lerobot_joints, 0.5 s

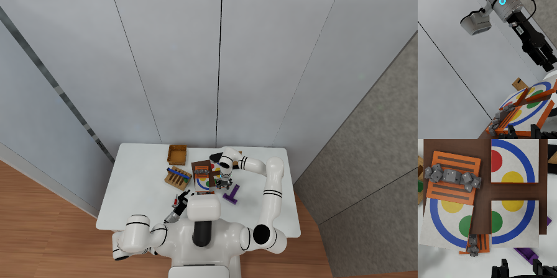R joints 85 80 -151 -82 95 76 53, 325 -90 178, 0 0 -100, 23 -97 0, 40. L joints 8 -108 165 57 -46 69 53, 287 97 151, 87 -50 2, -39 -71 -59, 27. Camera -158 -34 1384, 55 3 -83, 4 -100 -1
{"right_j1.pos": 85.1, "right_j2.pos": 80.1, "right_j3.pos": -150.7, "right_j4.pos": -81.7, "right_j5.pos": 94.9, "right_j6.pos": 76.3, "right_j7.pos": 52.8, "right_grip.pos": 64, "left_j1.pos": 8.1, "left_j2.pos": -108.3, "left_j3.pos": 165.1, "left_j4.pos": 57.4, "left_j5.pos": -46.4, "left_j6.pos": 69.0, "left_j7.pos": 52.8, "left_grip.pos": 44}

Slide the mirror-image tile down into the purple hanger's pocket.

{"right_j1.pos": 85.1, "right_j2.pos": 80.1, "right_j3.pos": -150.7, "right_j4.pos": -81.7, "right_j5.pos": 94.9, "right_j6.pos": 76.3, "right_j7.pos": 52.8, "right_grip.pos": 64, "left_j1.pos": 11.0, "left_j2.pos": -112.3, "left_j3.pos": 166.2, "left_j4.pos": 55.7, "left_j5.pos": -48.1, "left_j6.pos": 70.5, "left_j7.pos": 78.6, "left_grip.pos": 44}
